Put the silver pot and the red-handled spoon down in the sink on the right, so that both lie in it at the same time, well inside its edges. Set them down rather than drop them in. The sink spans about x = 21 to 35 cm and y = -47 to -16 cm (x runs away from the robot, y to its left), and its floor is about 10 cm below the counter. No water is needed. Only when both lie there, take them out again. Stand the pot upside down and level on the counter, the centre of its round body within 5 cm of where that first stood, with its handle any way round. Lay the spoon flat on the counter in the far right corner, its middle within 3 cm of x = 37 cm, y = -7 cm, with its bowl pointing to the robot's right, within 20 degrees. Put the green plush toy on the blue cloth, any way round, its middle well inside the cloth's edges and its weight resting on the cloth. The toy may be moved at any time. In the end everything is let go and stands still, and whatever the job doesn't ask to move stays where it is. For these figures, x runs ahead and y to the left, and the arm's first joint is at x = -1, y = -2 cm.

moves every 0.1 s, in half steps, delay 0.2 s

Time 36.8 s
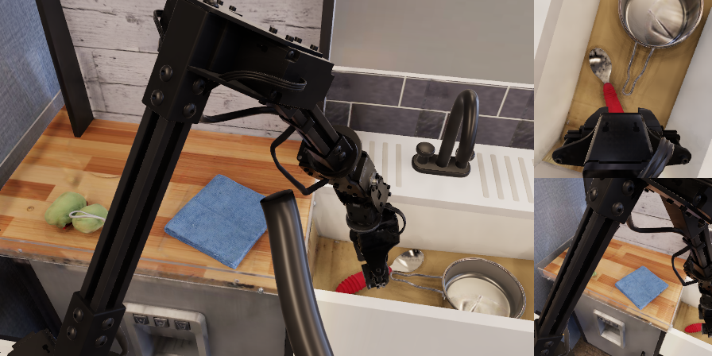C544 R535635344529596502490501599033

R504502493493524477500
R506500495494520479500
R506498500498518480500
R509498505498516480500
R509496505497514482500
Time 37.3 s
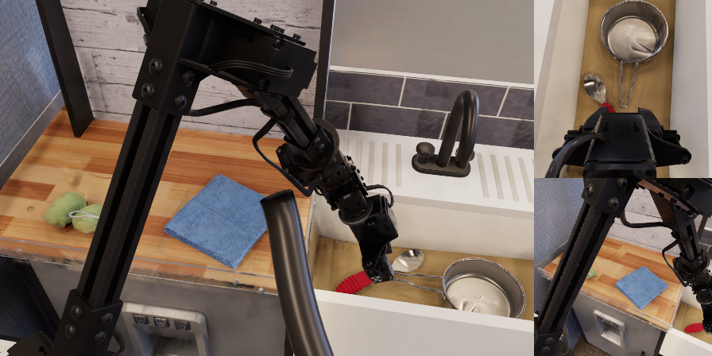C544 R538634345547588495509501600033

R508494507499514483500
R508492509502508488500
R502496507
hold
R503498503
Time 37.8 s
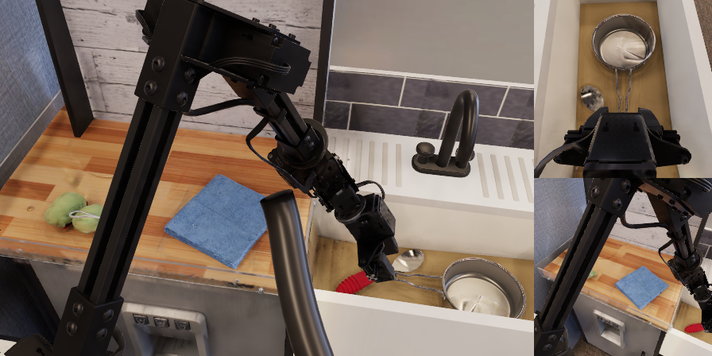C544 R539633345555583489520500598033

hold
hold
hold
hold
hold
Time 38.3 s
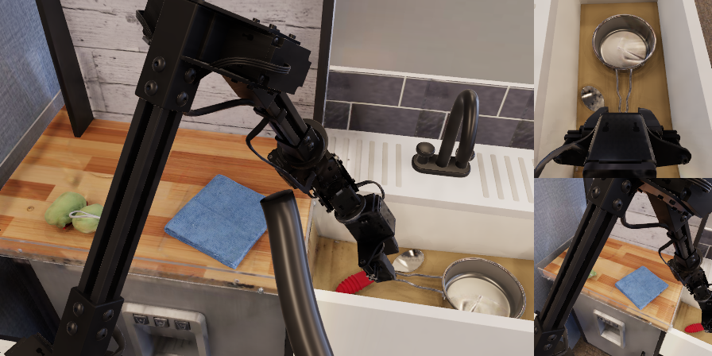C544 R539633345555583489520500598033

hold
R505510497500500500494
R509522497502500501494
R511526493
R506518494
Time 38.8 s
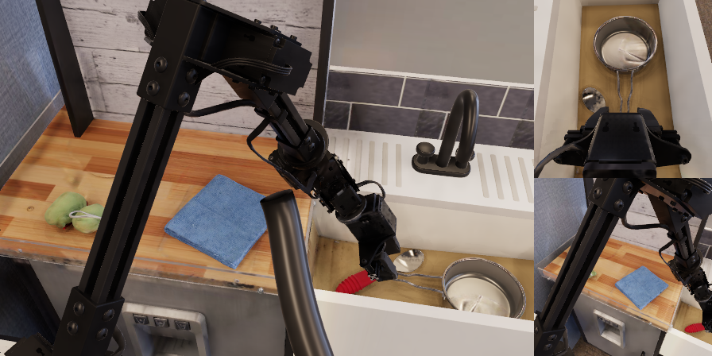C544 R540634345556582489520500598030

R508514494
R510512495
R512514495
R510514495
R510514495
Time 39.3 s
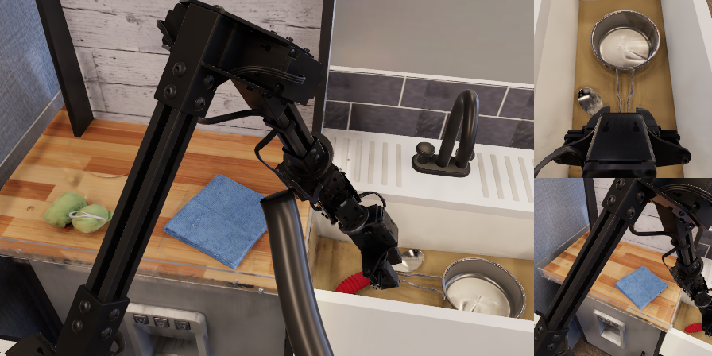C544 R541638344557582489519500598029

R510512495
R508506496
R503502497
hold
hold
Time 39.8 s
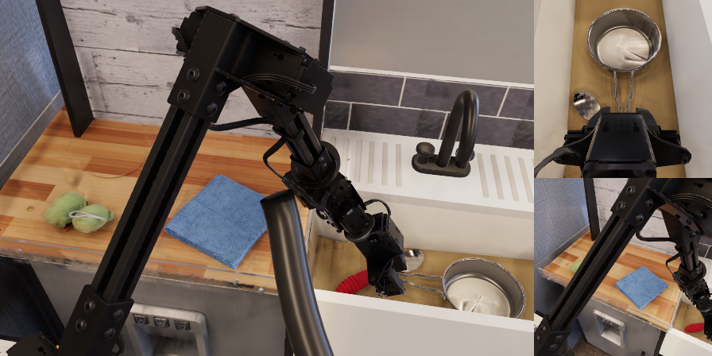C544 R543640344556582488519500598029

R503502499502502501471
R503502499502502501471
R501500498502502501484
R501500498501500503488
R502500501502500501488
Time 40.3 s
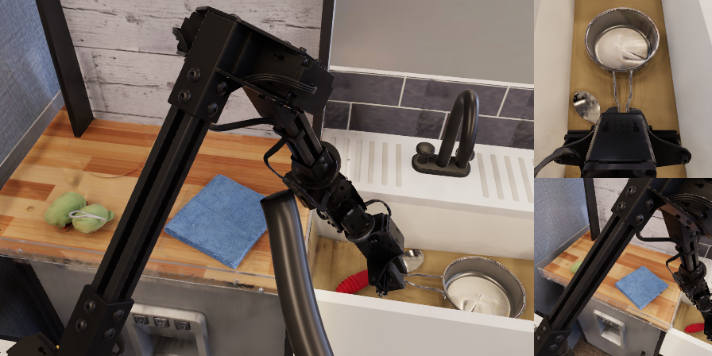C544 R543640344556582489520500598013

R502500501500500500488
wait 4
R496472492501502504490
R492442487499500508490
R488422486503502518490
R488408490507502523490
R494404500513504525490
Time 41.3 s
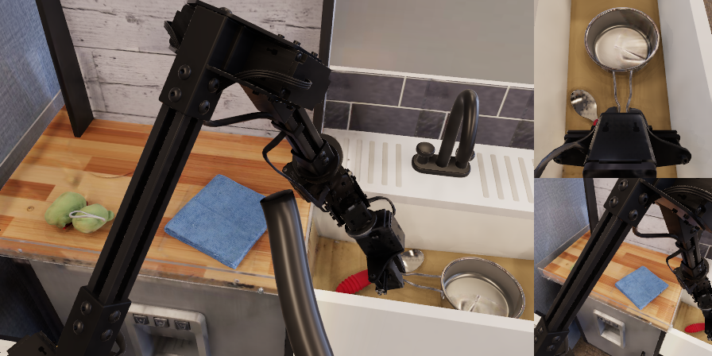C544 R541636342551585488519503598013

R496404507515504526490
R488412505512502529490
R486412504512500529490
R482414503512500529490
R481414500511500531490
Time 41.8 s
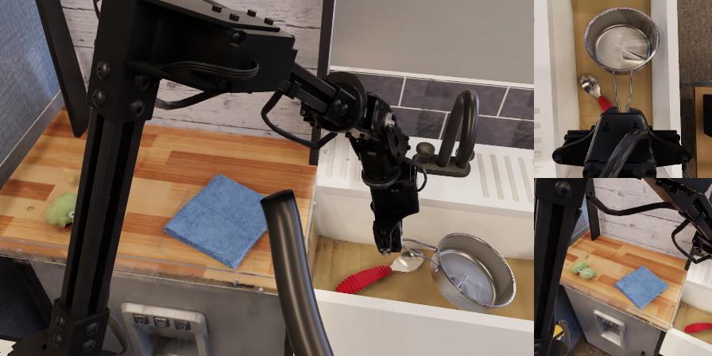C544 R536617342524597493520503598013

R476414503511500531490
R475412505511500531490
R471412506511498531490
R468410507511496531490
R466412508511496531490
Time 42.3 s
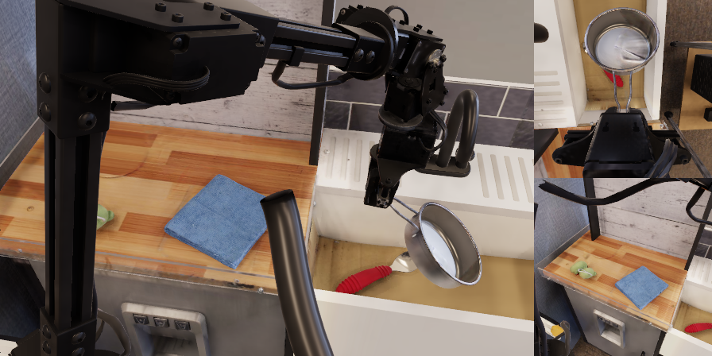C544 R529599342492600499519503598013

R463414509511496531490
R452424514509498532490
R444432518509498532490
R433452521507496532490
R428466521504494528490
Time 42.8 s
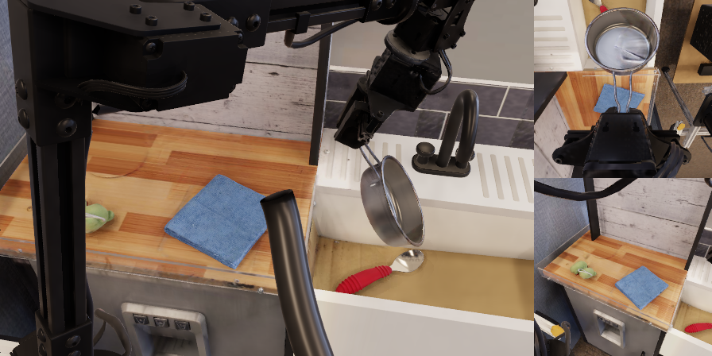C544 R519580345462592505517502599013

R438478518502494521490
R435486519504494522490
R426490521502496526490
R428492517500496525490
R426494521503494524490
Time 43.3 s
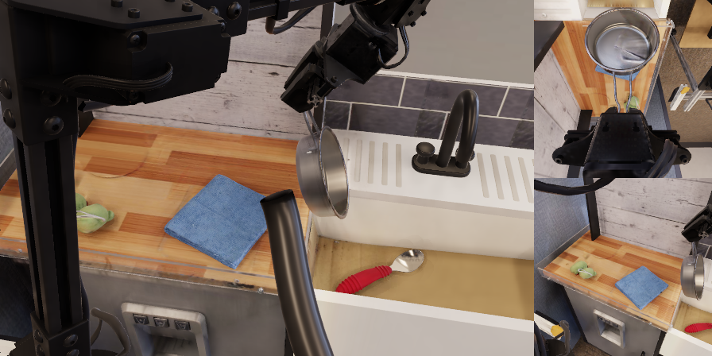C544 R505574350443581508515501599013

R423494524505496525490
R428496523504496522490
R428498523502496521490
R425500525503496524490
R428502521503496524490
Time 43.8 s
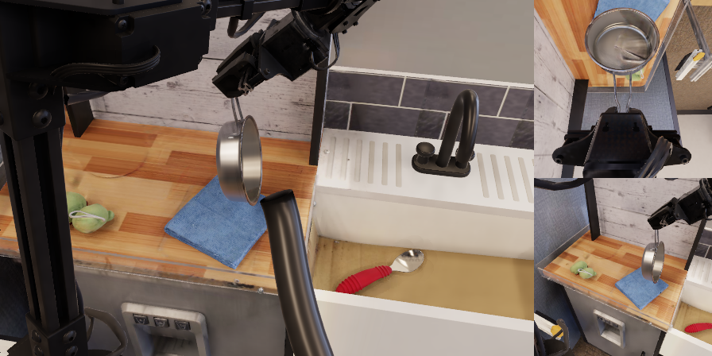C544 R489574356426567508512502599013

R428508523501496523490
R427512525500496527490
R430512522498494525490
R432518523500494525490
R429520526504494528490
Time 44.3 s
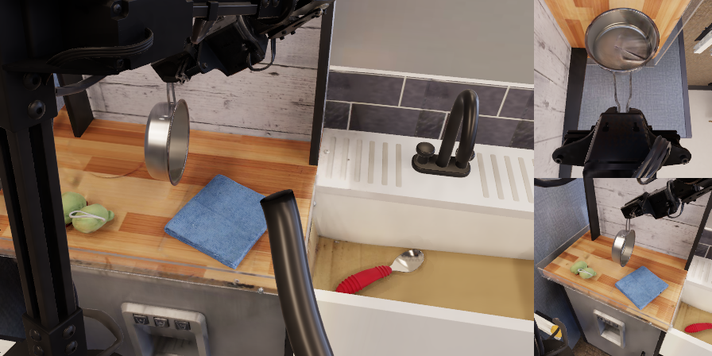C544 R473574362414550509510500599013

R435518521503494524490
R440522519500494521490
R446520519500496521490
R453522515500496519490
R461518511500496515490
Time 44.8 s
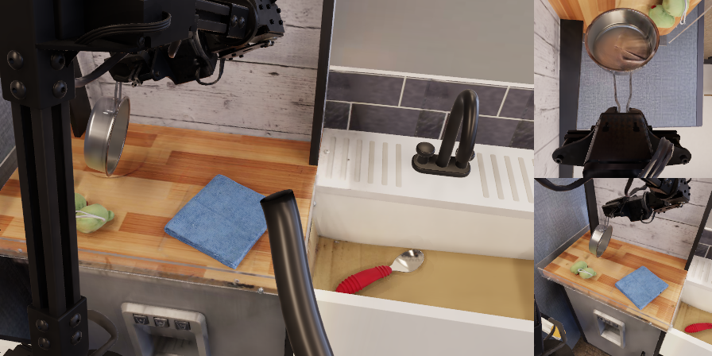C544 R459578369405532507508500600013

R475512507499498508490
R479508506499498508490
R481504509501500509490
R481506507502498507490
R481506507502498507490
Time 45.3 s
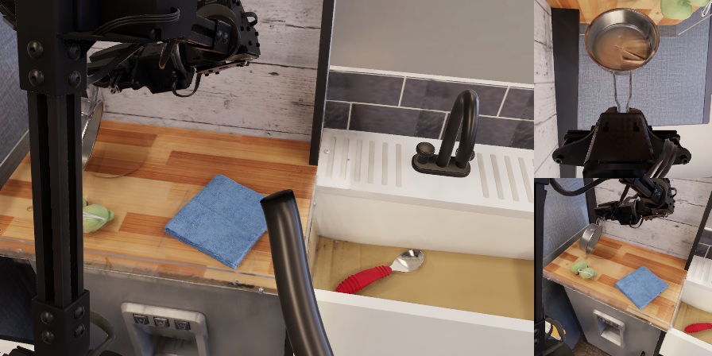C544 R452581371403522506507502600013

R481506507502498507490
R481504507502498507490
R481502507505498506490
R486502504
R493498502
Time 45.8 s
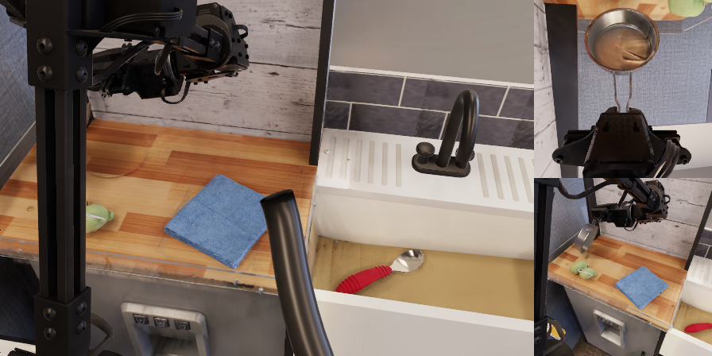C544 R449583373402516505506502600013

R496498501
R496498501
R496496501
R496498501
R496498501
R495498503
R496498501
R497496501
R496496501
R496496501
R496498501
R496498501
R516508501502500492504
R536522499501502484500
R549532499500502473500
R558534497499502470500
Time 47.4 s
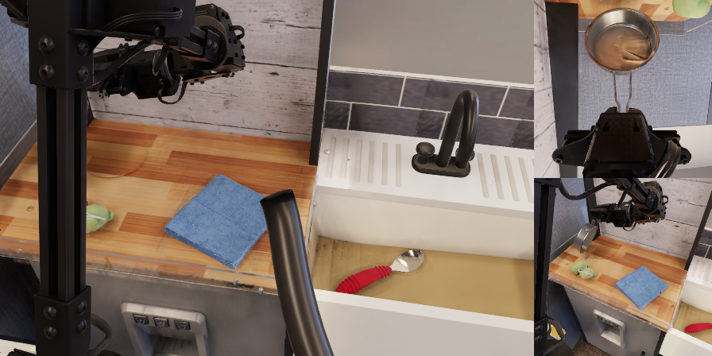C544 R449585373402521504504501600013

R560540496497502463500
R560544496495504463500
R554546496495502463500
R552548495495502463500
R549554497496502461500
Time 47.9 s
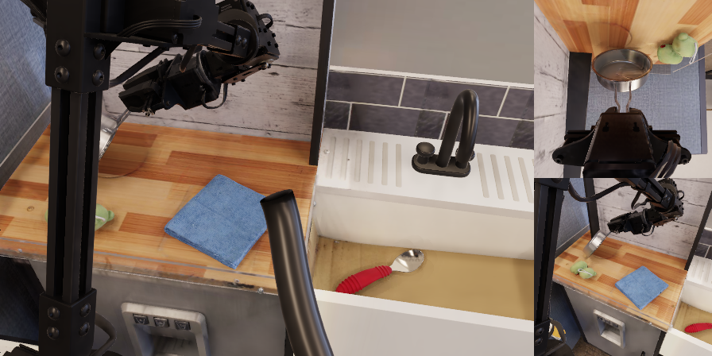C544 R461592373410544504505499600013

R545556497495502463500
R534562492494500465500
R522558490493500468504
R509538490493500481500
R500500500500500500504
